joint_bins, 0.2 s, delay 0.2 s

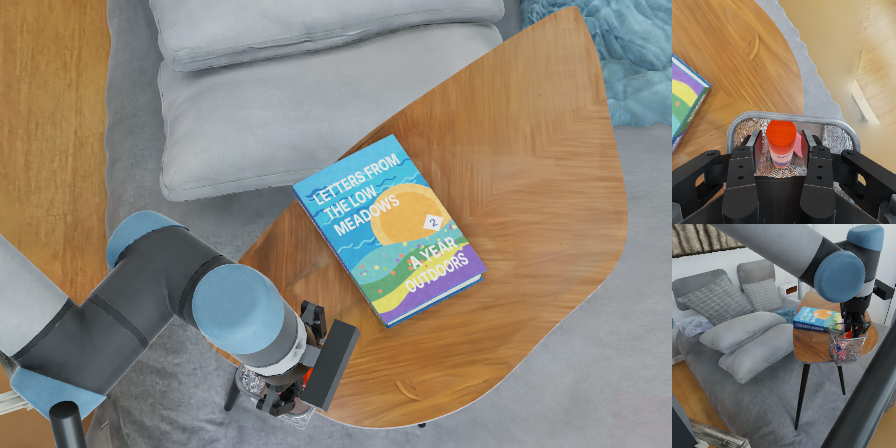R joints -221 -61 94 -130 -79 -12, 615 -299 559, 21 8 -98, -46 -87 -17, 36. Camera 622 -634 1600, 4 45 -89, 100 -8 0

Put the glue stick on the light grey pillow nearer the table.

128 128 128 128 128 128 0
